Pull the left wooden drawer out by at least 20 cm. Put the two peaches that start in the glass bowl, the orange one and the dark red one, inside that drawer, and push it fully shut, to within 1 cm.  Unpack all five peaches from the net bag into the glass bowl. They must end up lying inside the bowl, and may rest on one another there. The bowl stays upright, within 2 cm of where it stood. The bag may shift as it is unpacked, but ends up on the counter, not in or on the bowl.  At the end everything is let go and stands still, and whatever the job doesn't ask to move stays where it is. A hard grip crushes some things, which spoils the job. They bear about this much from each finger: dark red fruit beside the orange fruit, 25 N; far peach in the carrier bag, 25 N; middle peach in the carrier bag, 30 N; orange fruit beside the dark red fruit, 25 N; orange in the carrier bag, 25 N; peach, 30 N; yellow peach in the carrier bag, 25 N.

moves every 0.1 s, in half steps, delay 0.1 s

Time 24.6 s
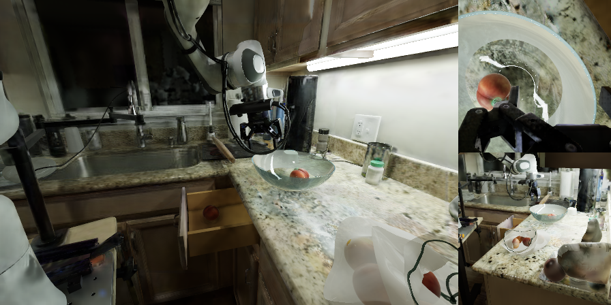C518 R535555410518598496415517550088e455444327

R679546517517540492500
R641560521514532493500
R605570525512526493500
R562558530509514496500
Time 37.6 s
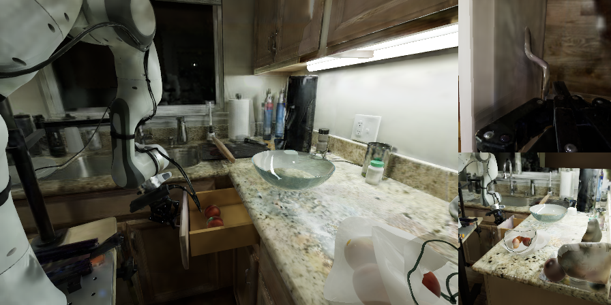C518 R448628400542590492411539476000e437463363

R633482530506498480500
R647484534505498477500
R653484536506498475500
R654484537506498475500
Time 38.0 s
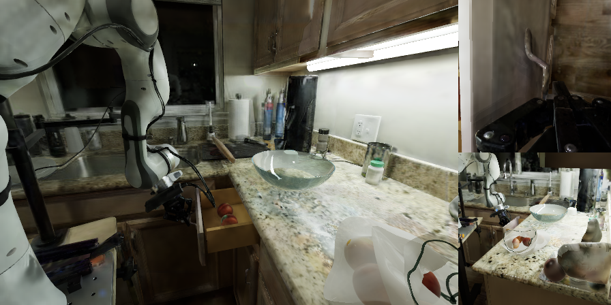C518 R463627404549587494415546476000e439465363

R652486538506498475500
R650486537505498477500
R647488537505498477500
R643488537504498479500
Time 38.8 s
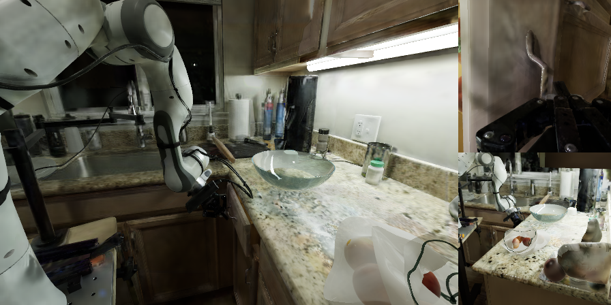C518 R502627412564577498425562478000e447473365

R546488513
R525490509
R515490507
R515490507
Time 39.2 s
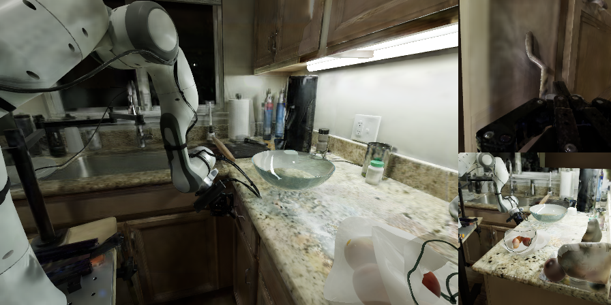C518 R506627413565576498426563479000e449475364

R515490507
R502490504
R487488501
R458478495
R428466487
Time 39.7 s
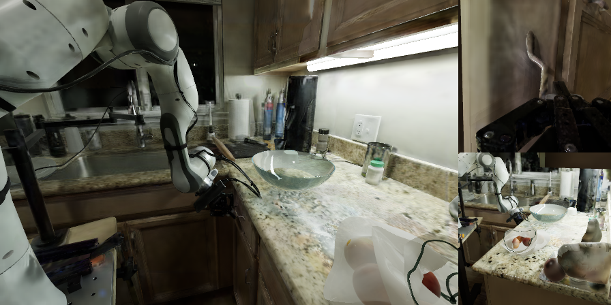C518 R506627413565576499426563478000e449474364

R421458483
R421454475
R442462472
R459472471
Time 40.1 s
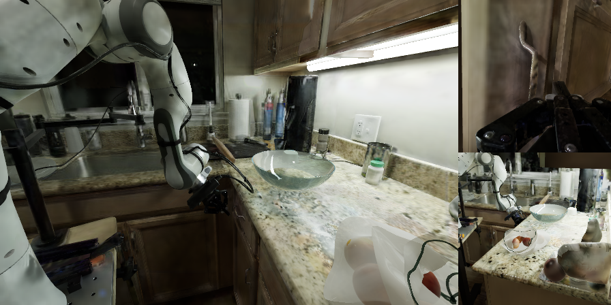C518 R498623415566575501427564476000e446471364

R471482472
R475488472
R474492474
R476492475
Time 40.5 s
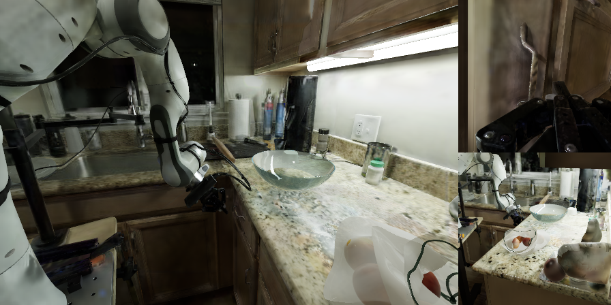C518 R498621414566575501427564476000e445469363

R477492480
R484492488
R490492494
R496496500
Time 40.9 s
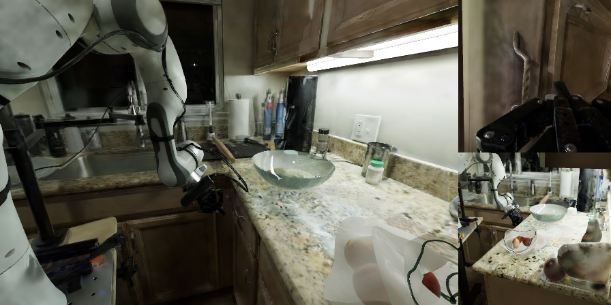C518 R495621411565576500426563477000e444467363

hold
R502504501
R502504501
R503504502
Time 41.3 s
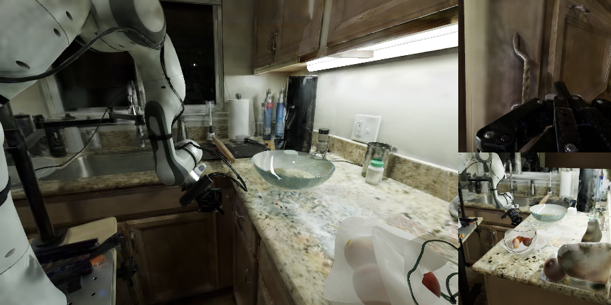C518 R494620411565576499426564477000e444465362

R502504501
R502504501
R502504501
R502504501
R502504501
R493484488500500507500
R483464478502498515500
R472416454506496532500
R465370432509496546500
R477328421510494554500
R488312419513494554500
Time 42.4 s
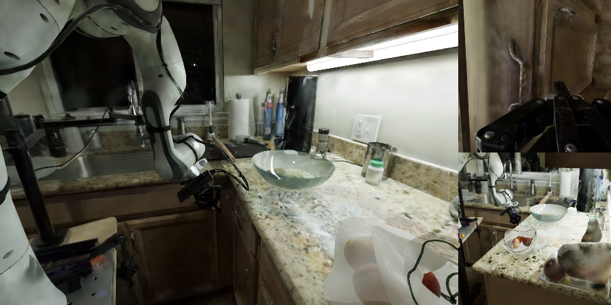C518 R491612407554584500418553479000e444458354

R492342435513492539500
R494344435513502527540
R490350437509510523540
R487384454508508517540
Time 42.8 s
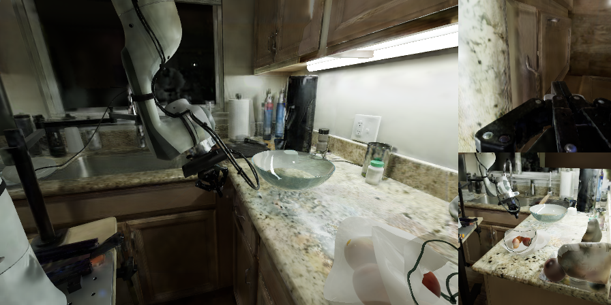C518 R493590398536593504408536483007e442440333

R512376441510514511540
R538370422507522507540
R575372401506530509540
R601376391506532506540
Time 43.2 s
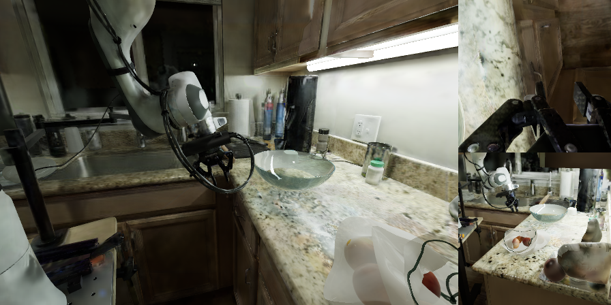C518 R496573390529596504404529496043e433432320

R622402388506534506540
R635428389507534507531
R648456395507536507522
R660474403506536509513
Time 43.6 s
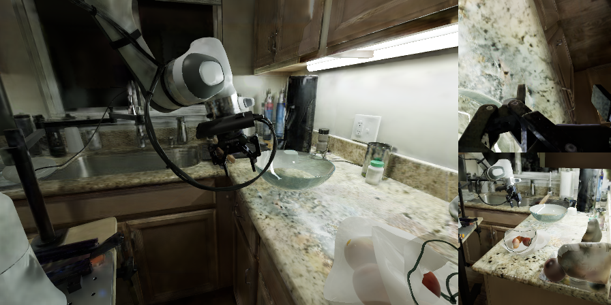C518 R513560373525597502404524516080e427429310

R668488408506536509500
R675498412505534510500
R680506416504534509500
R684508416504536509500
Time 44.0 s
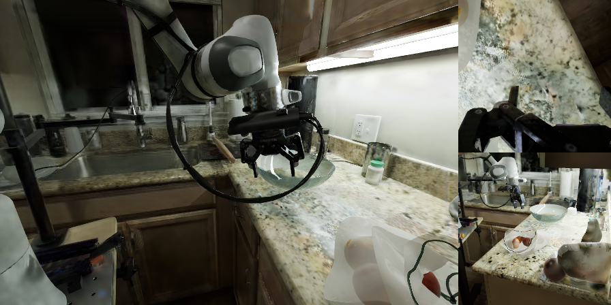C518 R534556358520598501408518536088e433430310

R687508415504536509500
R688508414504536509500
R692510411504536509500
R693512410505536510500
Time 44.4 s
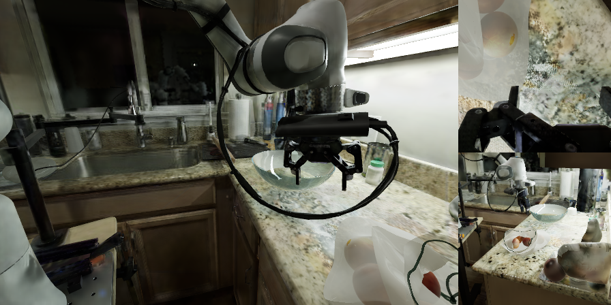C518 R556556344514599500417512555088e447436313

R689530412505536510500
R686548413504536509500
R648568436503528507500
R612580458501524506500
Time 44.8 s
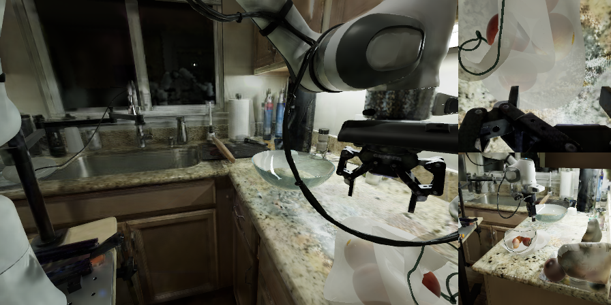C518 R578559330509600501429505570088e463446315

R574562481501514503500
R550534496500508500500
R536508499
R528492497
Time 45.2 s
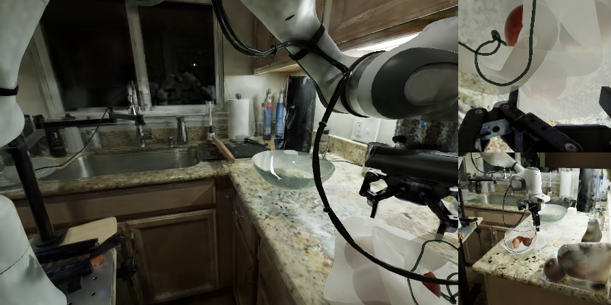C518 R587569327506600501434503575088e474456316

R524488496
R520492494
R516496494
R512502493
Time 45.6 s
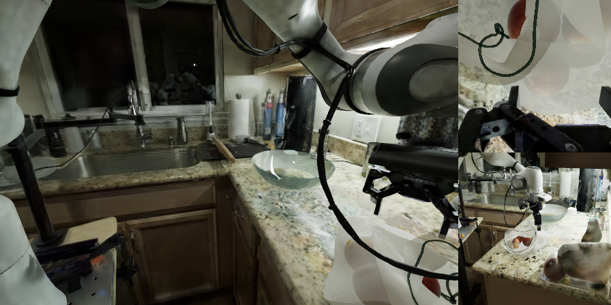C518 R589568327507600501434503575088e474456316

R508506495
R504506498
hold
hold
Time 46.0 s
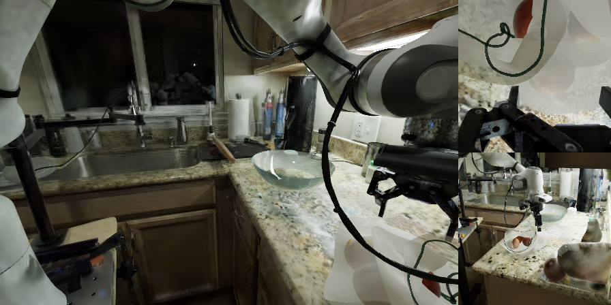C518 R590569326507600501435504576088e475457316

hold
R497496501
hold
R497498498
R497498498
R497498498
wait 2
R508522503500502496500
R518546505501504491500
R521580504501504491500
R519608503501502491500
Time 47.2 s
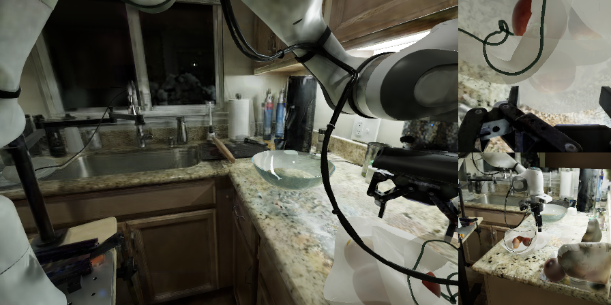C518 R591571327509600501435504576088e477459316

R518612502502502494500
R516604501
R516568501
R518536502
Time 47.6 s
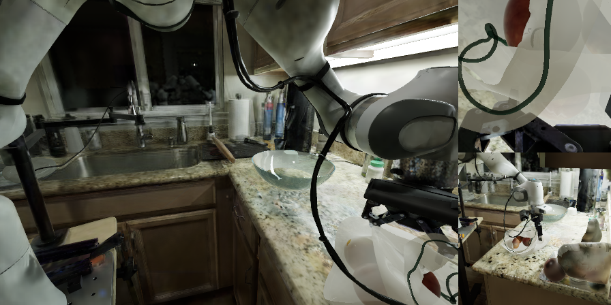C518 R591585327509600501436505577088e480464317

R517512504502500497477
R514502504501500498477
R508504503500500500480
R500508500501500503490
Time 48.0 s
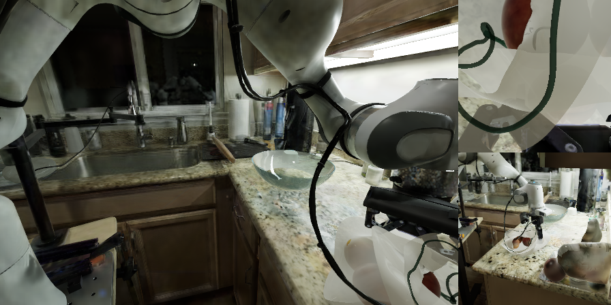C518 R593587327510599501436505577071e482466317

R496512500
R494512498
R482492495498500511500
R470470495496498517500
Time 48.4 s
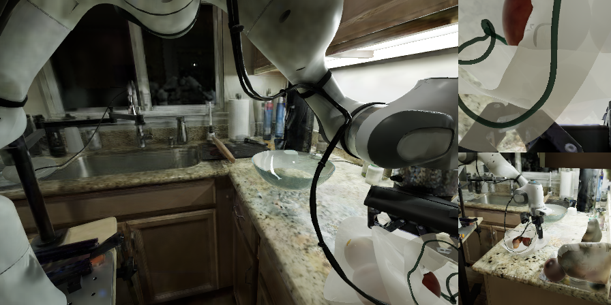C518 R593587327510600502436505577066e481466317

R468422494498500515500
R471378493498500511500
R471340489496500507500
R468322487497500505500
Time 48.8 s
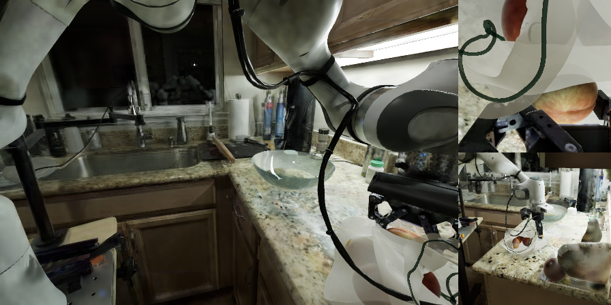C518 R591579328505600502436501577066e480463316

R474348488496500500500
R483384489496500495500
R483436489495500497500
R477478488494500501500
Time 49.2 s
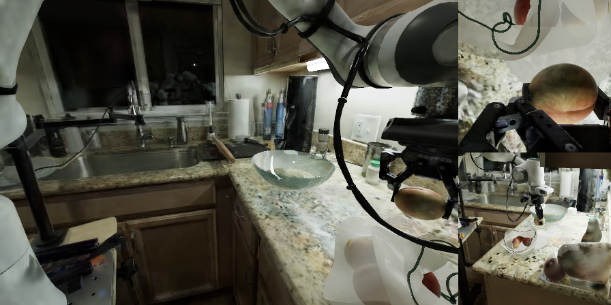C518 R592556328508600504436502577066e473455314

R473500487493500503500
R473504487492500505500
R477502488493500503500
R480498490493500503500
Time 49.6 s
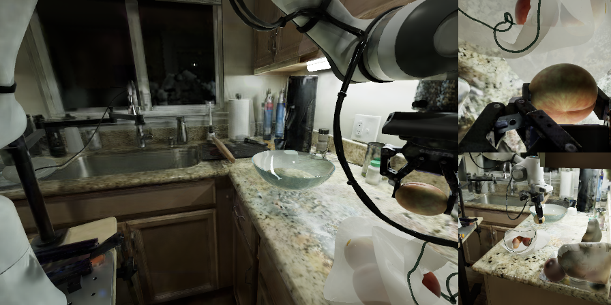C518 R592555327508600504436502577065e472453314

R481496493
R483492496
R487492499
R491494499
